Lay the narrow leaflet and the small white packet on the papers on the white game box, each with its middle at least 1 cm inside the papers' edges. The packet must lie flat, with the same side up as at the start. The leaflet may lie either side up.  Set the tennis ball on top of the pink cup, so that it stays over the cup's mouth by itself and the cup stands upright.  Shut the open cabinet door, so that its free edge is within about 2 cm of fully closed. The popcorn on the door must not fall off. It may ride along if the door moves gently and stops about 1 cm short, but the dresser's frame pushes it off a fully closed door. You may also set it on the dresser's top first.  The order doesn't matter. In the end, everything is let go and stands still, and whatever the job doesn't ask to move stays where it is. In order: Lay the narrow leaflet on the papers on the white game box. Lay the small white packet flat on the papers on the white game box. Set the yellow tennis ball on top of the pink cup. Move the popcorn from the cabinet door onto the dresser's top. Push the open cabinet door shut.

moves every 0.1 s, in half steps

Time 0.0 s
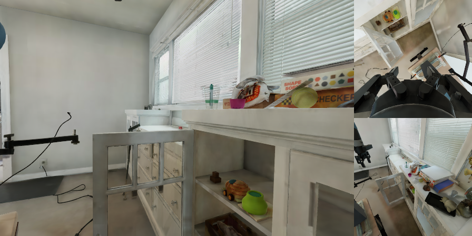C502 R455424361498600500497500400085

R520506504500506498500
R541514509502512494500
R575524516501522490500
R594532521501526486500
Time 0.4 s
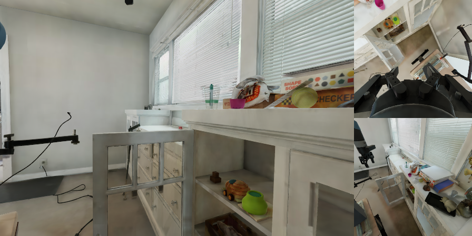C502 R464426363503600501487501401085

R616540527501534484500
R623544529503536482500
R629546530503538482500
R629546530503536482500
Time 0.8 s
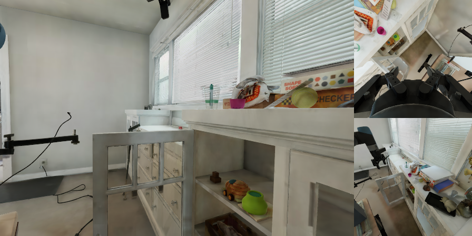C502 R487434368515599500466505406085

R629544530503536484500
R629544530503538484500
R629544530503538482500
R629544530501538482500
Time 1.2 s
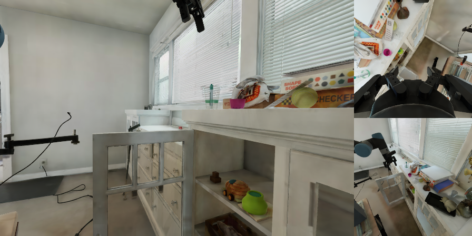C502 R512441373526596497445512417085

R629544530501536482500
R629544530503536482500
R627546530503536482500
R627548528503536484500
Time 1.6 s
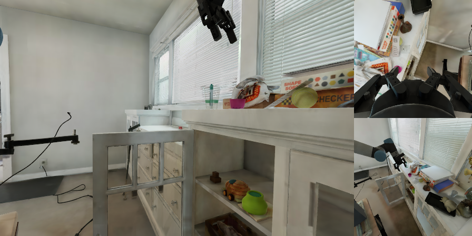C502 R536449379536593491429521432085

R627552528501534486476
R624556527501530486476
R618564525501524488479
R614570523501518490493
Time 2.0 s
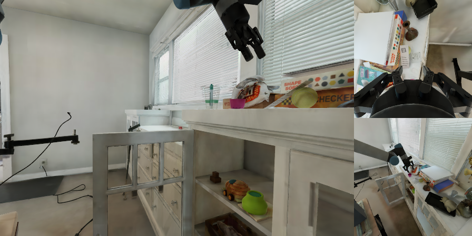C502 R559459383542589485420528446061

R592566517502510496500
R571558513
R537536505
R514518501
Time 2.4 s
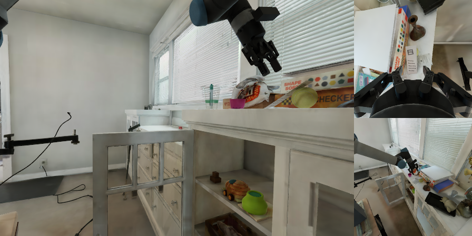C502 R571467385543589484419530449061

R500504498
R498504498
R498504498
R498506498
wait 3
R508522495
R517542493
R529562492
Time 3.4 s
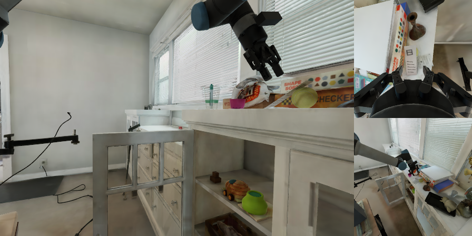C502 R573472384543589484419529449061

R534566493
R534558493
R530546496
R520524496
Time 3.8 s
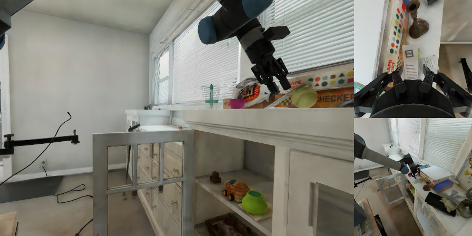C502 R577482383542589484419529449061

R510508499
R504498500
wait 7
R504510502
R506518502
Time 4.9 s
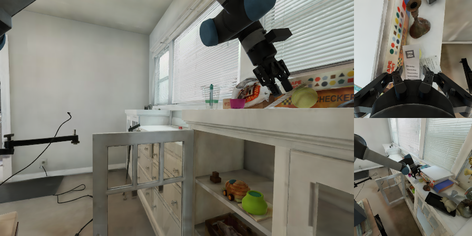C502 R579484383543589484419530449061

R510524499498502500500
R510524497
R508516497496502506495
R502508500497504508495
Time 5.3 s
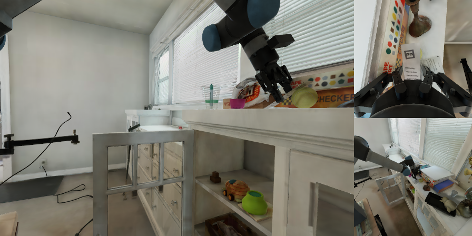C502 R581487383541589482418527450058

R500500500497502508460
R498500500498502502464
R498500500500500500466
R498500500500500500474
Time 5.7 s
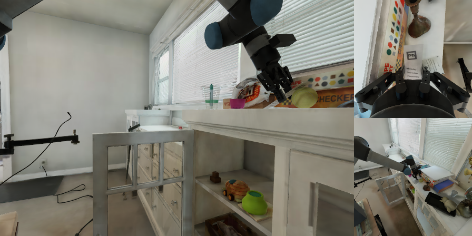C502 R581487383539590481417525450046

R496500502500500500474
R496500500500500502474
hold
hold
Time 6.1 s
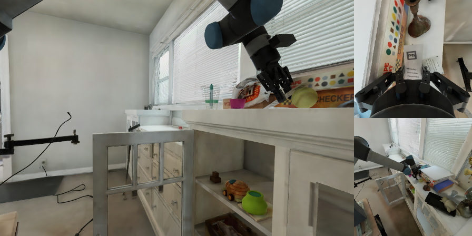C502 R581487383539590481417525450046

hold
hold
R497472486
R494444470
R490408469517506517490
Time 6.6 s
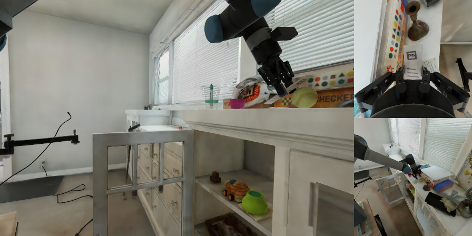C502 R580481380537591482416524451046

R488392479533512532490
R494388496548520546490
R499396508550524548490
R513414517547540538490
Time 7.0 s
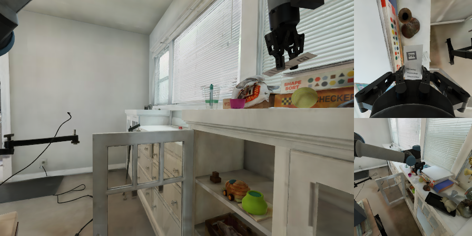C502 R578463380509599506406511467046

R526430522540554529490
R540456525529568518490
R546470527521574512490
R550486526513578507490
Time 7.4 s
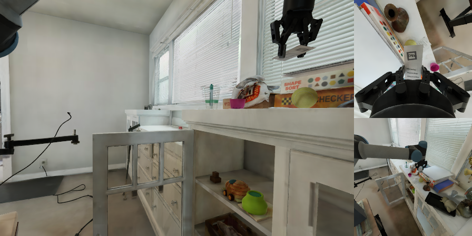C502 R584455384503598521400502504046

R552492526508578503490
R554500528504578502490
R554502530500578500490
R554502530500578500490
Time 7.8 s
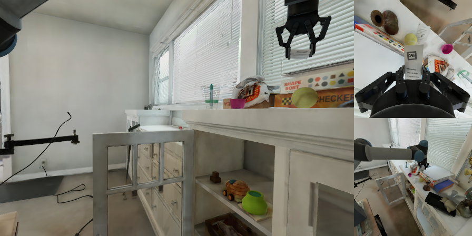C502 R594454389513597520418500558046

R554502530500578500490
R554512530500574500490
R556524530500572500490
R546540525500548498490
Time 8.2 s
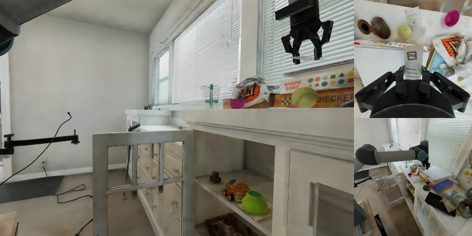C502 R604456394521597512453500588046

R536548519500526500490
R517534511
R508516505
hold
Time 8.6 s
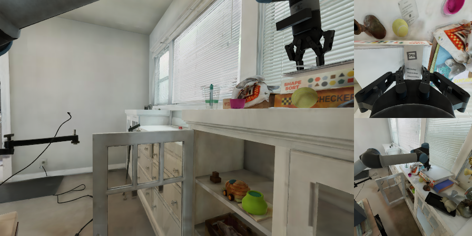C502 R607461396521597510459500591046

hold
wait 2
R500500502500500498529
R500498502500500498529
R500498500500500500529
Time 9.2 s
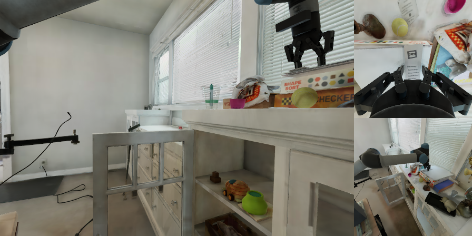C502 R607462396522597510459500591060

R500494500500500500520
R500498500500500500509
hold
hold
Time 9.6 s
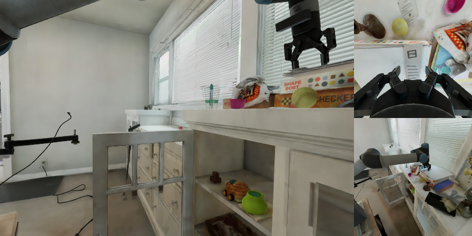C502 R607461396522597510459500591075

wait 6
R483470491
R467442483500498502500
R423450458496488506500
R393482438493480511500
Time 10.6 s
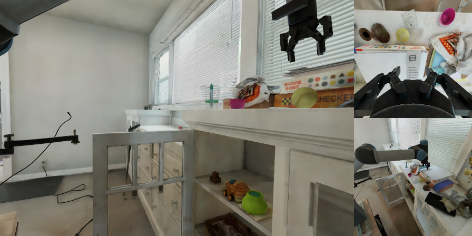C502 R598455391519598509455500589075

R370510422489474515500
R374514421489474515500
R382544423487474517500
R392568428489472517500
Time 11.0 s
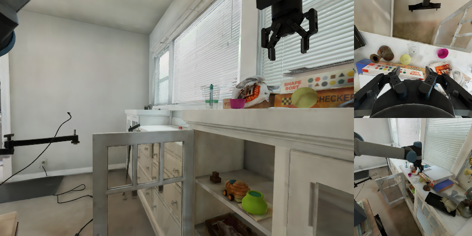C502 R575460378507600505441501581075

R430610447489476515500
R461632465493480511500
R491638485494488506500
R497630490496492506500
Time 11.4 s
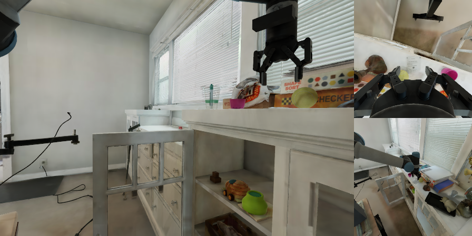C502 R568481372501600501432500573075

R502602498
R500582500
R498546500
R496528498
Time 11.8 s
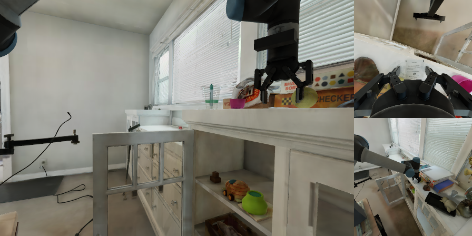C502 R569492372500600500431500573075

R496514498
R496514500
R496512500
R496512500
R498508500
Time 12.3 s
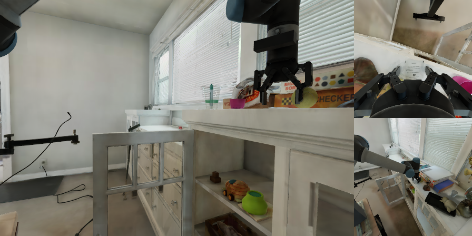C502 R569493372500600500431500573075

R498506500
hold
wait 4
R498502502
R496502502
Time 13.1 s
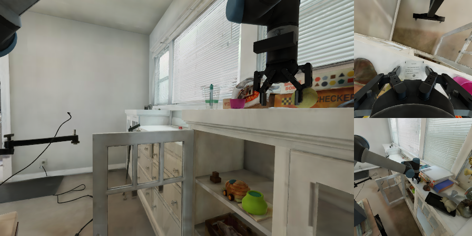C502 R568494372499600500431500572075

R494504502
R494502502
R496500502
R500500502
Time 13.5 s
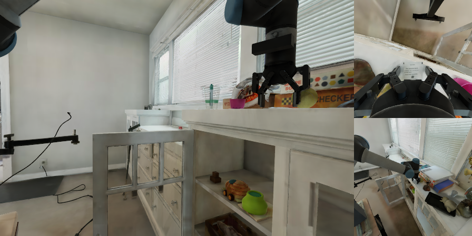C502 R568495372499600500431500572075

R500500502
R500500500
R500500500
R502502500
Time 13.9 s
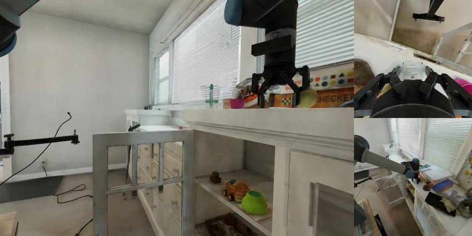C502 R568495372499600500431500572075

hold
R502504500
R502502500
R502502500
R500500500
hold
R500498500
R498496500
R498494498
R498492500
R498494500
R500490500
R500484500
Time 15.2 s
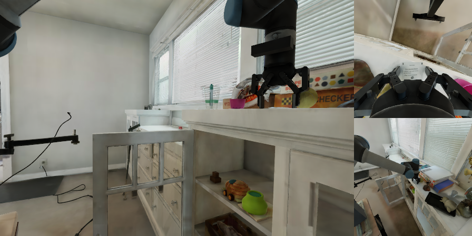C502 R567496372499600500431500572075

R500484500
R502486500
R502488500
R502488500
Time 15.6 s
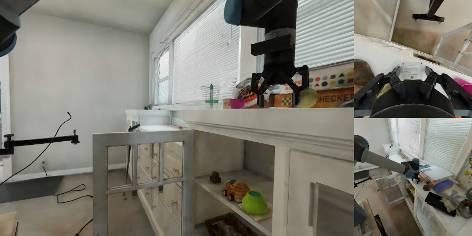C502 R567495372499600500431500572075

R502492500
R502496500
hold
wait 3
R500498500500500500468
